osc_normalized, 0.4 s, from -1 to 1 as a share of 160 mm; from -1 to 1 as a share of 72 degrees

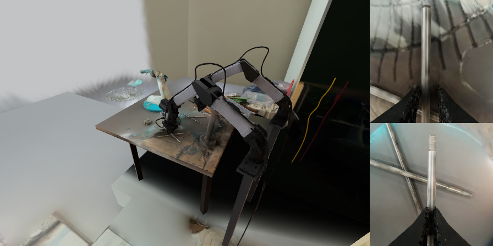R 496 -48 84, 26 -11 -96, -44 -90 -1, 7. L 545 222 15, 26 -3 -97, -24 -97 -4, 24. Camera -78 815 645, 53 -64 -55, -77 -64 0

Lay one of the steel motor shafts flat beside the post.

[-0.208, 0.065, -0.038, -0.003, -0.001, -0.224, 1.00, 0.000, 0.000, 0.000, 0.000, 0.000, 0.000, 0.50]
